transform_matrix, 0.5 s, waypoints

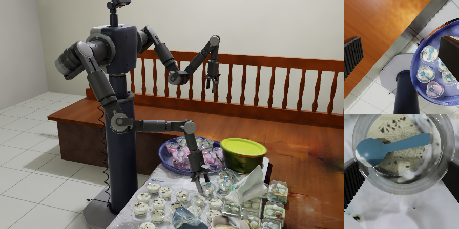R 601 -265 24, 32 -9 -94, -26 -96 0, 70. L 458 406 337, -5 1 -100, 64 -76 -4, 75. Camera 936 -1681 945, -32 88 -34, 94 34 0
right matrix: 0.909 -0.265 0.323 0.601 -0.250 -0.964 -0.088 -0.265 0.335 -0.001 -0.942 0.024; gripper: 0.070
left matrix: 0.764 0.643 -0.055 0.458 0.644 -0.765 0.012 0.406 -0.034 -0.044 -0.998 0.337; gripper: 0.075

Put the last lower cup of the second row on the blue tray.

right matrix: 0.915 -0.245 0.319 0.527 -0.233 -0.969 -0.079 -0.186 0.329 -0.002 -0.944 0.142; gripper: 0.066
left matrix: 0.765 0.642 -0.053 0.457 0.643 -0.765 0.012 0.405 -0.033 -0.043 -0.999 0.335
